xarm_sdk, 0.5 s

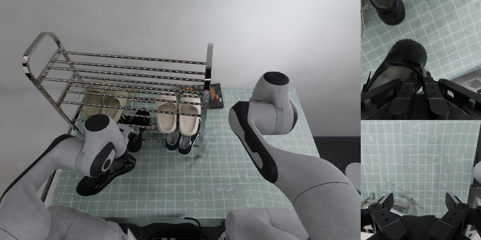R 339 -307 333, 1 0 -100, -100 0 -1, 85. L 258 197 257, 2 -2 -100, -42 -91 1, 5. Camera -84 -36 1091, 55 0 -83, -2 -100 -1
right.set_servo_cartesian([339.2, -307.4, 332.5, -179.5, 0.2, -90.2])
right.set_gripper_position(849)
left.set_servo_cartesian([258.1, 197.2, 256.6, 179.7, -1.5, -25.1])
left.set_gripper_position(55)

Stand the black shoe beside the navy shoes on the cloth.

left.set_servo_cartesian([276.8, 194.8, 229.5, 179.0, -3.6, -4.0])
left.set_gripper_position(0)
